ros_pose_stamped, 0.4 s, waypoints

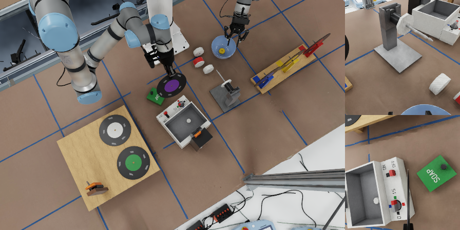R 328 -126 241, 37 -8 -93, -92 7 -38, 3. L 302 302 153, 50 -44 -74, -66 -75 0, 47. Camera 787 -377 1445, -22 13 -97, 50 86 0
right_pose: {position: {x: 0.3279, y: -0.1264, z: 0.2408}, orientation: {x: -0.662, y: 0.724, z: -0.156, w: 0.113}}
right_gripper: {position: 0.0035}
left_pose: {position: {x: 0.3020, y: 0.3020, z: 0.1529}, orientation: {x: 0.874, y: -0.328, z: 0.336, w: 0.125}}
left_gripper: {position: 0.0471}

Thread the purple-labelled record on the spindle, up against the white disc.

right_pose: {position: {x: 0.3436, y: 0.0491, z: 0.2504}, orientation: {x: -0.713, y: 0.700, z: -0.001, w: 0.041}}
right_gripper: {position: 0.0004}
left_pose: {position: {x: 0.3019, y: 0.3020, z: 0.1529}, orientation: {x: 0.874, y: -0.329, z: 0.335, w: 0.125}}
left_gripper: {position: 0.0478}
